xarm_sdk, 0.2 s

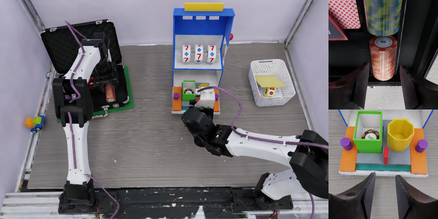R 299 -98 147, 94 -5 -35, -5 -100 0, 30. L 461 266 56, 13 3 -99, 19 -98 0, 47. Camera -168 15 970, 49 1 -87, -1 -100 -2
right.set_servo_cartesian([299.1, -97.6, 146.7, 179.3, -69.7, -2.1])
right.set_gripper_position(288)
left.set_servo_cartesian([460.6, 265.8, 55.6, -180.0, -7.8, 10.9])
left.set_gripper_position(451)

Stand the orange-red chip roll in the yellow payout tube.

right.set_servo_cartesian([299.1, -97.7, 146.6, 179.2, -69.7, -2.1])
right.set_gripper_position(290)
left.set_servo_cartesian([469.9, 269.4, 53.6, -179.7, -8.7, 10.9])
left.set_gripper_position(447)
